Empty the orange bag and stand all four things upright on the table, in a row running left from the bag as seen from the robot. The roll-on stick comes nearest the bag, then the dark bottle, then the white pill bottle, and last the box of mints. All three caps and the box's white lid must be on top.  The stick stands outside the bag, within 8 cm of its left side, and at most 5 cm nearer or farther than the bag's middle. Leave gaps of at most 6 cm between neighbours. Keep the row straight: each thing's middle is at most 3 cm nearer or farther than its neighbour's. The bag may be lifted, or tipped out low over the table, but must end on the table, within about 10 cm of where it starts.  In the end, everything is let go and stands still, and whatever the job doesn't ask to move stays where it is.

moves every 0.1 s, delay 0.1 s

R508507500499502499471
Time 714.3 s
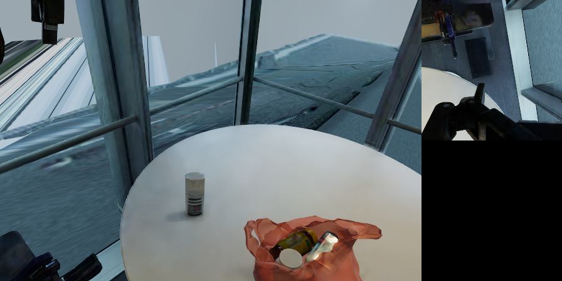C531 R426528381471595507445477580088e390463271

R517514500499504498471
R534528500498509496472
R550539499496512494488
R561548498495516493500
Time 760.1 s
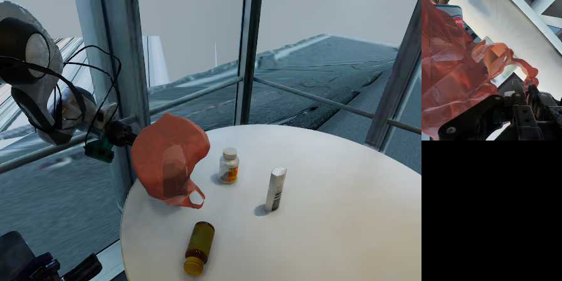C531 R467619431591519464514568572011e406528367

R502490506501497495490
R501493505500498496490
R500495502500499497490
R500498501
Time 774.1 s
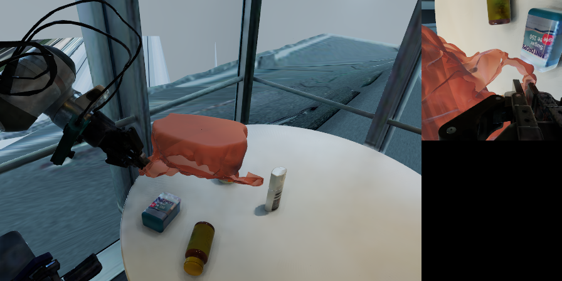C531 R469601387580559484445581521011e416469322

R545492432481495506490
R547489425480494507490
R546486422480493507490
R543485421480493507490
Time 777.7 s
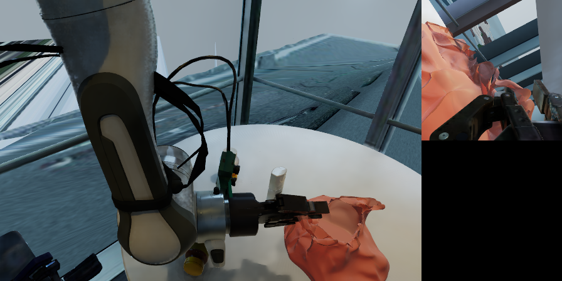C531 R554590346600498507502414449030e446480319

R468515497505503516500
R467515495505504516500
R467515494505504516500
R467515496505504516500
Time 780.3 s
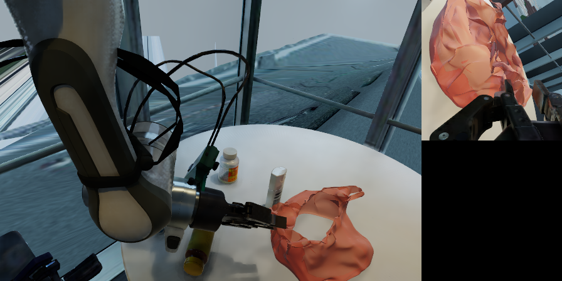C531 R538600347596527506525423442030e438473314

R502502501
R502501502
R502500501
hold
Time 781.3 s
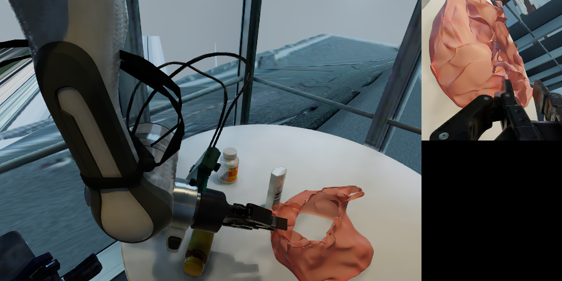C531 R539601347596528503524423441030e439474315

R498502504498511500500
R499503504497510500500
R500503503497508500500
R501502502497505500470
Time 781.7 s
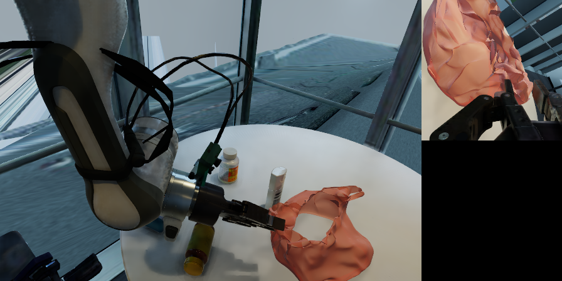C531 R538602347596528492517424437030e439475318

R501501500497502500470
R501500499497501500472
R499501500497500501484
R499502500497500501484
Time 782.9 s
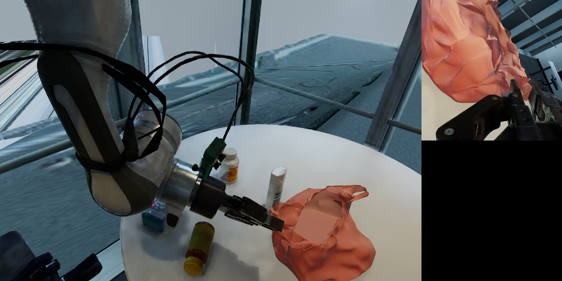C531 R538601346594528479509423437016e439477320

R502501498
R501500499
hold
hold
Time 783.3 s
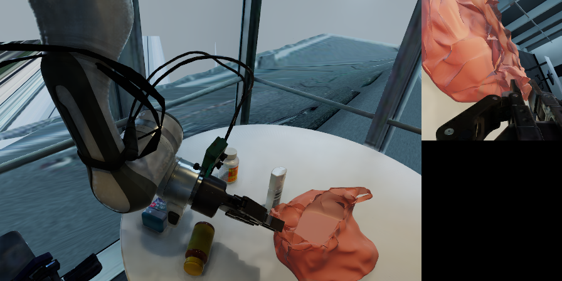C531 R538601346593527476506422437016e440477321

hold
R500500499500500500529
R500500500500500500529
R500500500500500500529
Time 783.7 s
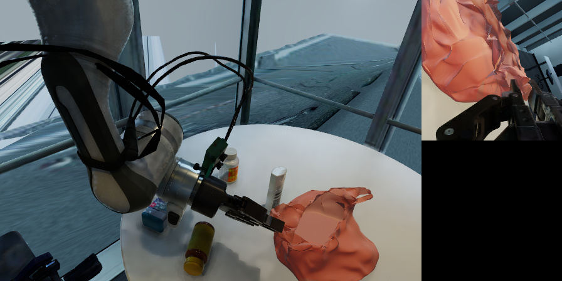C531 R538602346593527475506422437021e440478321

R500499500500500500518
R493497502501500500506
R485495503
R472495508
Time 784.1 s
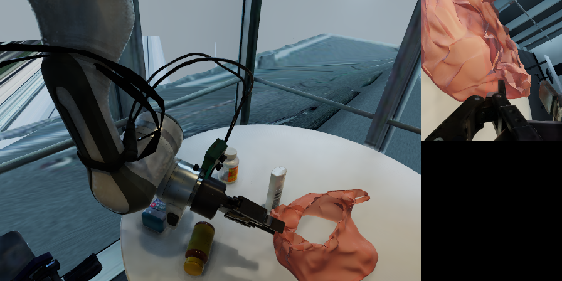C531 R537602346593528475506422437045e440478322

R460493511
R451478512501500498540
R448462510501501498540
R452461513508513494540
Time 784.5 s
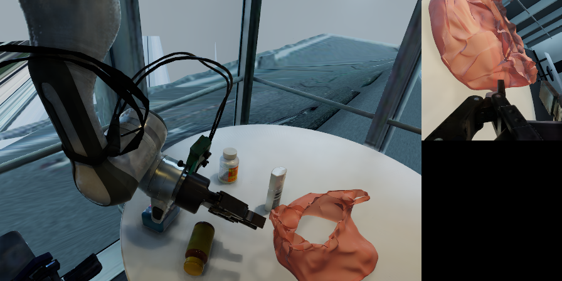C531 R528603350592528473506422437052e436477324

R457465515514525491527
R464478521518534488515
R471493529522539486500
R478506533523542485500
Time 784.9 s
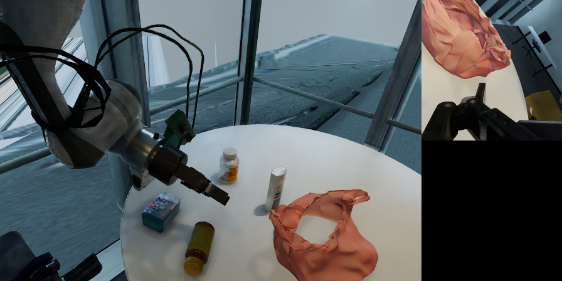C531 R513593354584526453482431430086e430476326

R482515534523545484500
R484519535523546484500
R484519535523547484500
R484516536523547483500
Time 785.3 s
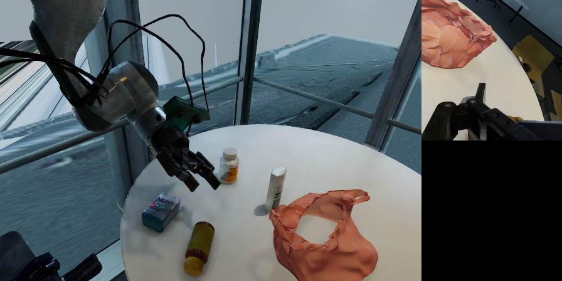C531 R503595362559531426443452434086e433485337

R483513537522547483500
R483510537522547483500
R484509536522548483500
R487508534521546483500
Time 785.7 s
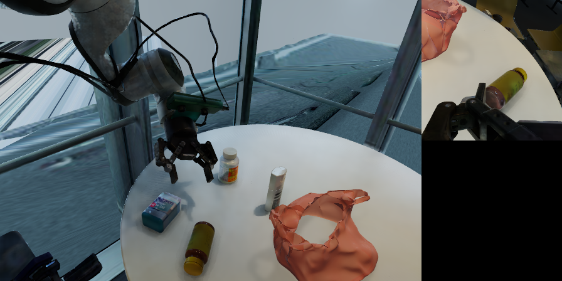C531 R494600372525545414412474461086e438497345

R489508532520545484500
R491507528518542485500
R491506525516539486500
R493504522514535487500
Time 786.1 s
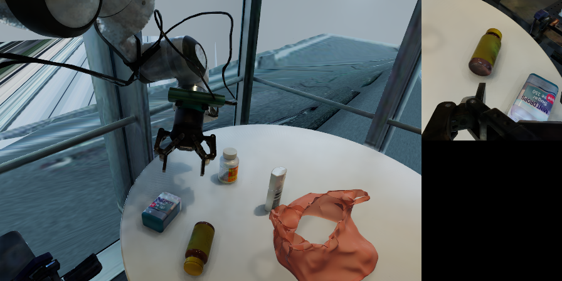C531 R487603382494561421401489500086e443502346

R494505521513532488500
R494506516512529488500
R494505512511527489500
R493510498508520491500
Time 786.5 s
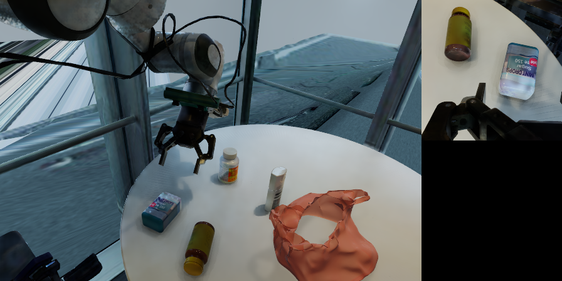C531 R482607391475573437405496532086e445501344

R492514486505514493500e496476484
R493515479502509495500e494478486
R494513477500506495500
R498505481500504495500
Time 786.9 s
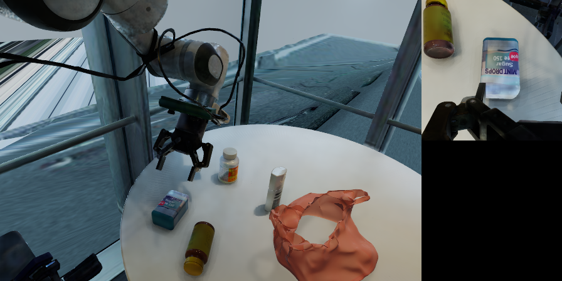C531 R480613390471577442409496540086e446499342

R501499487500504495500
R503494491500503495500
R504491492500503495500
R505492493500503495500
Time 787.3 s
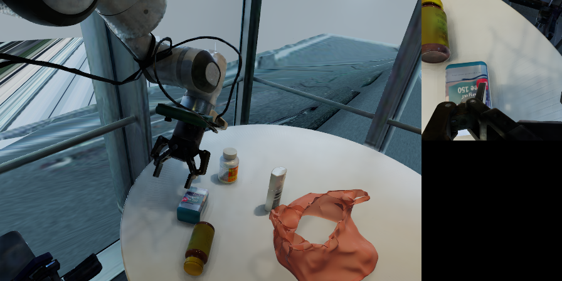C531 R478615387471577443409496541086e445497341

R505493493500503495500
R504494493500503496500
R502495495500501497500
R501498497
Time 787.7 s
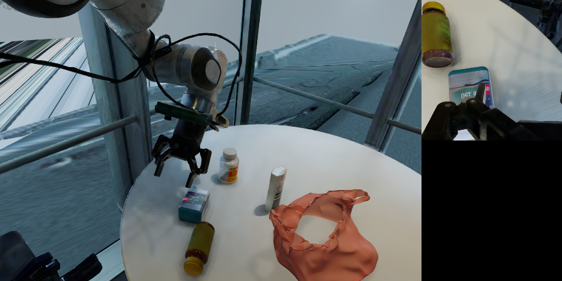C531 R479614386472578444410499543086e445496340

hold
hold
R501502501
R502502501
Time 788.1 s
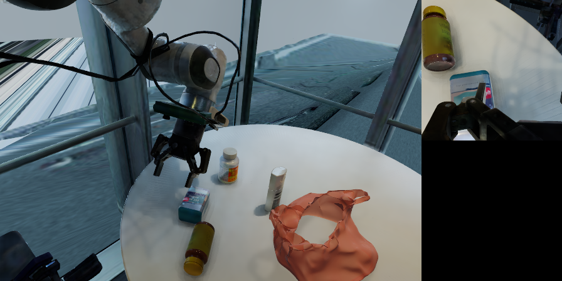C531 R479613385472578444410500544086e444494339

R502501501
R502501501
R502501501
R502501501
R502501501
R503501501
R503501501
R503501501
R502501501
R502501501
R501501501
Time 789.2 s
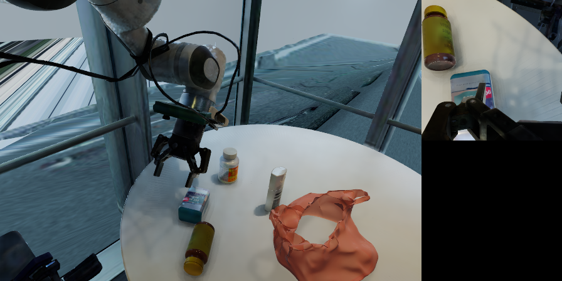C531 R479613385473578444410500543086e444494339

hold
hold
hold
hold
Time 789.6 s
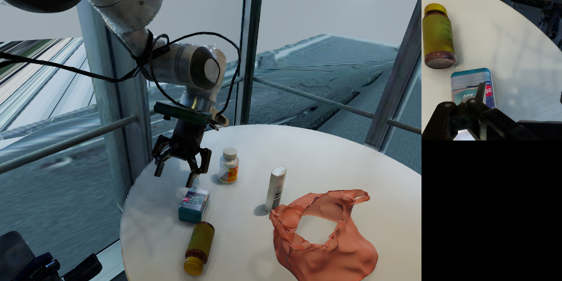C531 R480613386473578444410500543086e444495339

hold
R507496504501497500500
R515493508503495499500
R528487516506489498500
R538483522509485498500
R541484524511483498500
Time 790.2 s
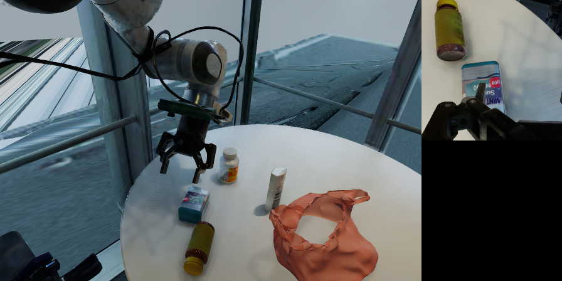C531 R485611388479580444408502538086e444495340

R541486524511483499500
R529500511508488500500
R517514499506492501500
R508522491504495501500
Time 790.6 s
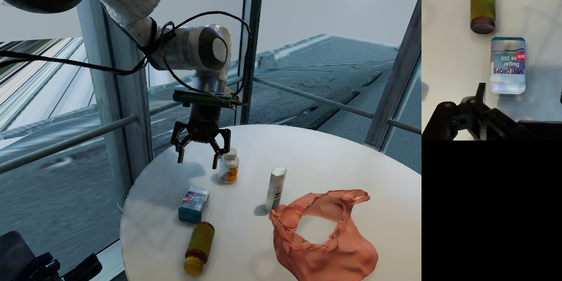C531 R495607394489585449403502525086e445495339

R502524487502497502500
R499517489502498502500
R499509492502498502500
R500503495502498501500
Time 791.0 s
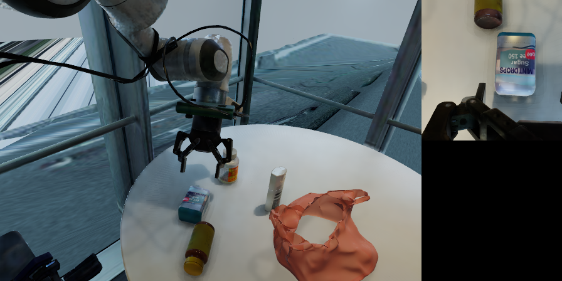C531 R496613393490586450403502523086e446496339

R500500496502498501500
R500500496
R500500496
R499500495
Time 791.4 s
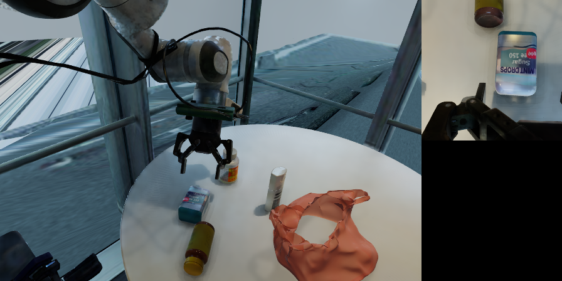C531 R497614393490586450402501522086e446496339

R499498495
R498497497
R498496499
R497497501
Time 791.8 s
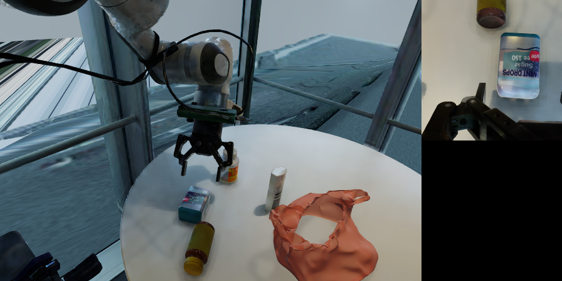C531 R497614391490586451402500521086e446495339

R498499501
hold
hold
R501502500
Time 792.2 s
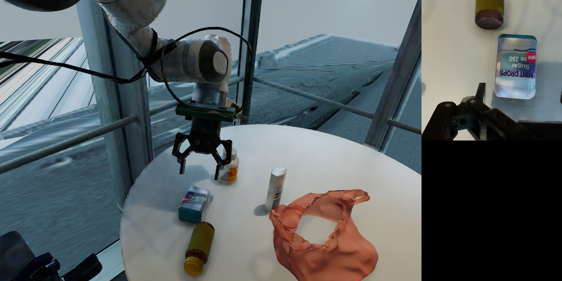C531 R496613391490587451402500521086e446494338

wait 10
R502509500500503500500
R503516498500505500500
R503523496500506500500
R502527494500506500500
R500527492500505500500
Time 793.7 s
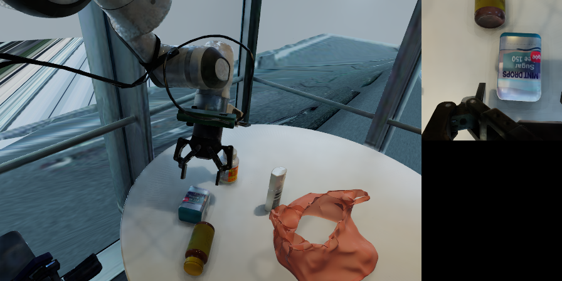C531 R497617390489587451403500523086e447496338

R498525491500504500500
R496520490500503500500
R496515490
R496508492
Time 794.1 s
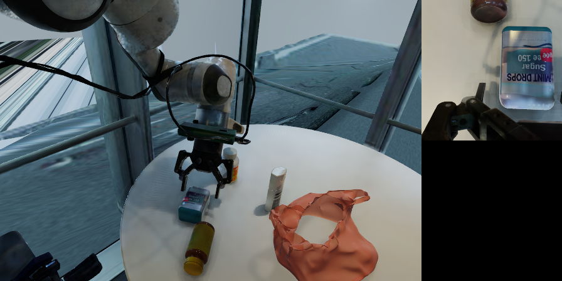C531 R497626388487587452403499525086e449499339

R497503494
R498500495
R499498496
R499497496
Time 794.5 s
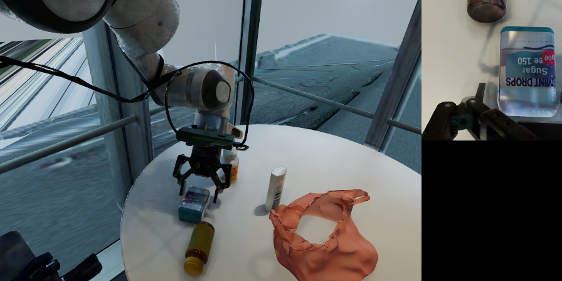C531 R496628387486587452403499525086e450499339

R499497496
R498497496
R498497496
R498496497500501499460
R498495498500501500460
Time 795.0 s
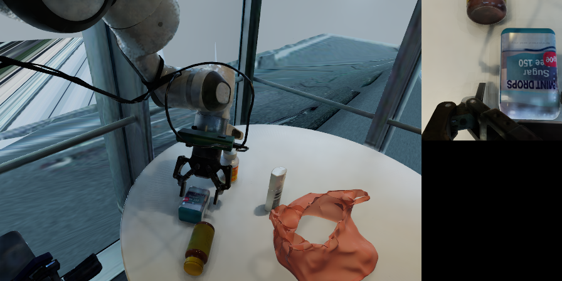C531 R496628386486587452404500526085e450499339

R497496499500500500460
R497497500500500500460
R497499501500500500460
R498500501500500500460
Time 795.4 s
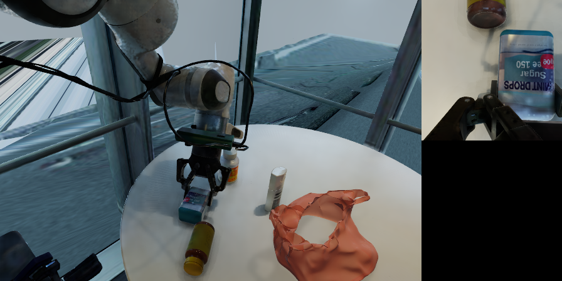C531 R496627385487587452404500527060e449498338

R499500502500500500460
hold
hold
hold
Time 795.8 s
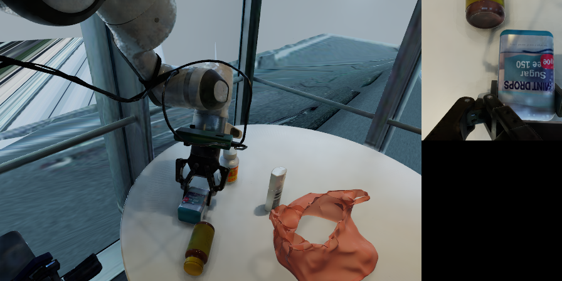C531 R496627385487587452404501526060e448497339

hold
hold
R501488501
R501477502
R501460503500501500490
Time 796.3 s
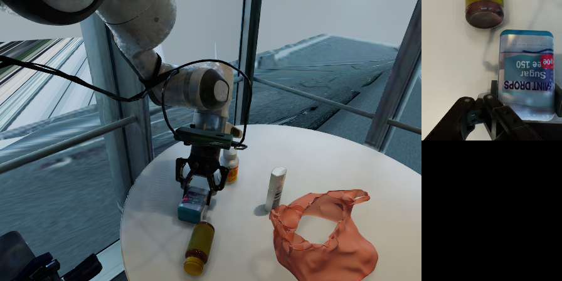C531 R496626386487587452404501527060e448497338

R500447503500501500490
R501446510504506493490
R501451516507511487490
R500467522511517480490
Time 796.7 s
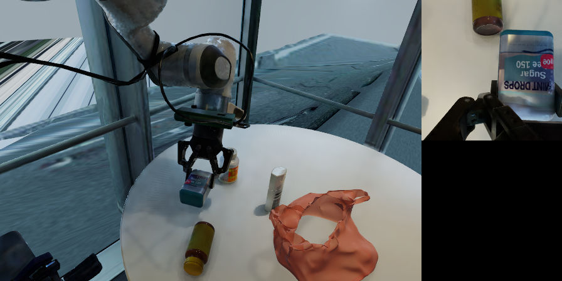C531 R497613389489589455405504531060e445491335

R499483524514520475490
R499494525515522472490
R500498523515523471490
R503497523515523470490
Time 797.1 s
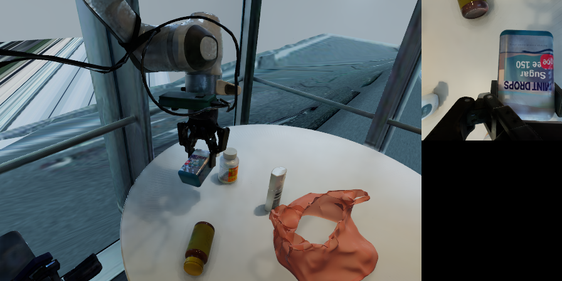C531 R498606399504596471417519553060e438483332

R505496523515522469490
R506494524515522469490
R506494525515522469490
R506494527515522469490
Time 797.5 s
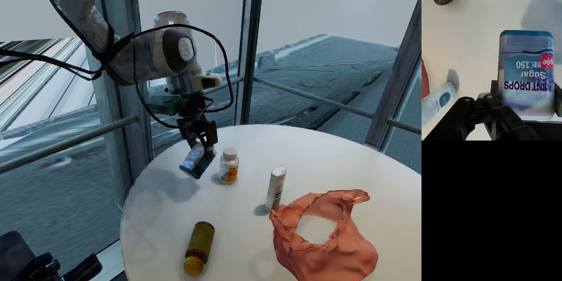C531 R499605408528595483443530576060e430480332

R507494529515522469490
R508495531516522468490
R510497533516522468490
R511499535515521468490
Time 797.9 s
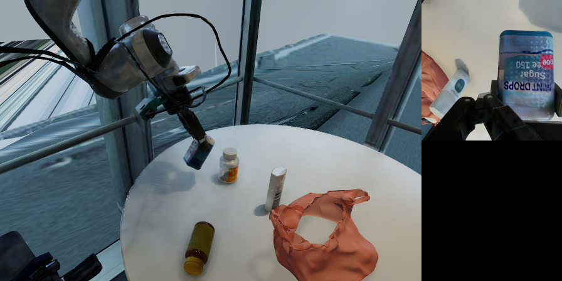C531 R499602415552584488476529593060e422480336

R514500538515521468490
R517500538513520469490
R518500538512519470490
R518505536510516472490
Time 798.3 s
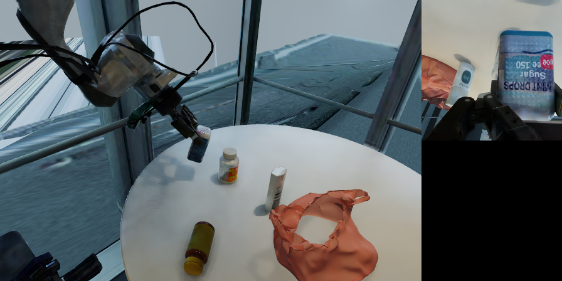C531 R499601423570570485506514599060e415486344

R518508533508514474490
R516519527505509479490
R515528521502505484490
R514530515500501489490
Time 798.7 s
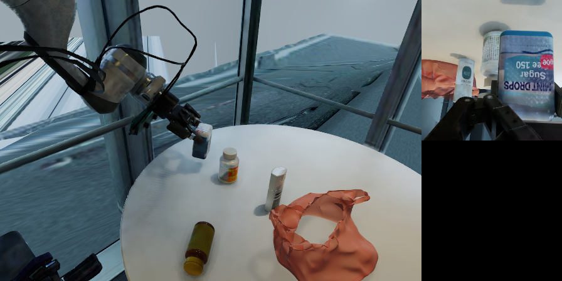C531 R500604430580557479524502597060e410497354

R513527510499500492490
R512518508498499494490
R510512508498498495490
R509508508498498496490
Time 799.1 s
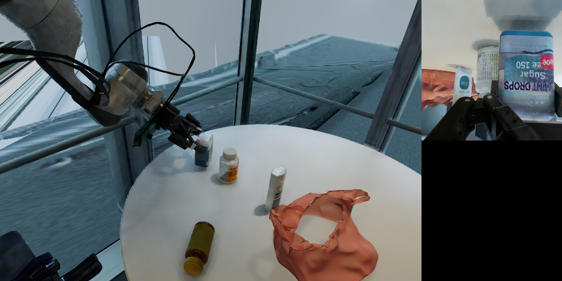C531 R502612431582553478526500596060e410504358

R508508507498498496490
R508509506498498496490
R508510505498498496490
R508509505498498496490
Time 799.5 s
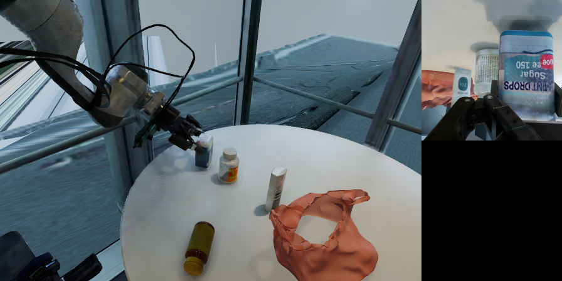C531 R502613431582553478526500597060e410505359

R508508506498498496490
R508506506499498496490
R508505506499498496490
R508505506498498497490
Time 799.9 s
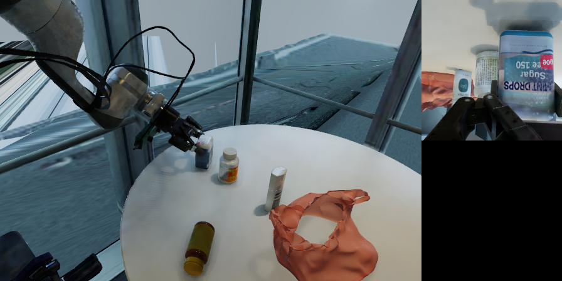C531 R502614431582553478526500596060e410506359

R508505506498498497490
R508505505498498497490
R507504503498498497490
R505502502
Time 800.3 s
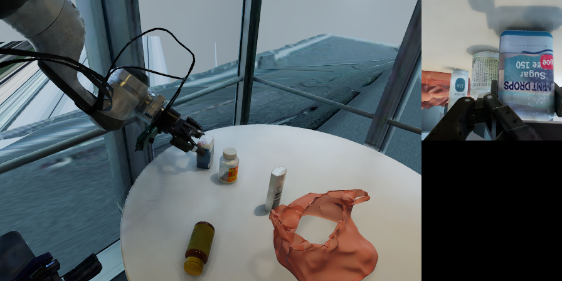C531 R503615433584550479524500597060e410508360

hold
hold
R498501499
R498501499
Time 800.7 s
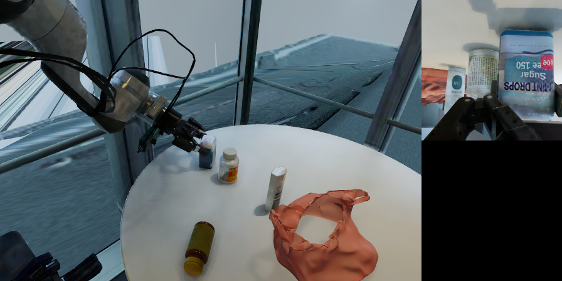C531 R504615433585549479524501597060e410509361

R498501499
R498501499
R498501499
R498501499
R498501499
R498501499
R498501499
R498501498
R498501499501501501514
R497501499501501501514
R497501499501500501514
R498500499500500501508
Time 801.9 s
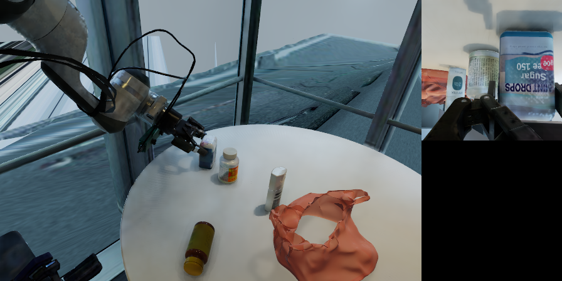C531 R503616433584550479524500597074e411509361

R491491501
R483484504
R471473507
R462462508
